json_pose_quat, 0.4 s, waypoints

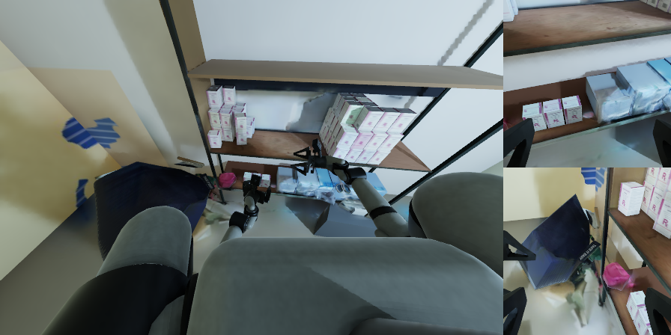R 562 -145 194, 34 92 -22, 94 -35 0, 89. L 495 15 86, 88 -40 -26, -41 -91 1, 89. Base. Camera 65 62 657, 69 0 -72, 0 -100 0
{"right": {"position": [0.562, -0.145, 0.194], "rotation": [0.358, -0.640, -0.446, -0.513], "gripper": 0.089}, "left": {"position": [0.495, 0.015, 0.086], "rotation": [0.131, 0.775, -0.164, 0.595], "gripper": 0.089}, "base": [0.000, 0.000, 0.000]}

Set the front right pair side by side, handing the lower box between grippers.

{"left": {"position": [0.495, 0.015, 0.087], "rotation": [0.131, 0.775, -0.164, 0.596]}, "base": [0.019, -0.004, 0.016]}
